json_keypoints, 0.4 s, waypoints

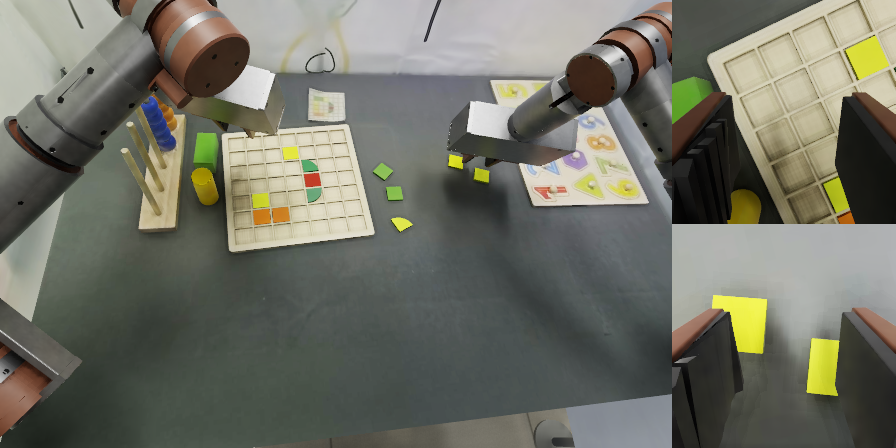R 590 -152 46, 37 -7 -93, -21 -98 -1, 31. L 604 227 110, 35 -12 -93, -34 -94 0, 32. Camera 205 163 564, 46 -12 -88, -8 -99 9
{"right": {"points": [545.9, -143.6, 157.4, 595.7, -127.1, 46.6, 585.0, -176.7, 46.0]}, "left": {"points": [561.7, 241.6, 221.0, 595.2, 202.6, 109.6, 612.6, 251.5, 109.8]}}

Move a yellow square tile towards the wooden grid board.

{"right": {"points": [542.8, -160.9, 149.9, 592.9, -148.5, 38.7, 578.3, -197.1, 38.2]}, "left": {"points": [561.5, 242.0, 220.7, 595.2, 203.1, 109.3, 612.4, 251.2, 109.4]}}
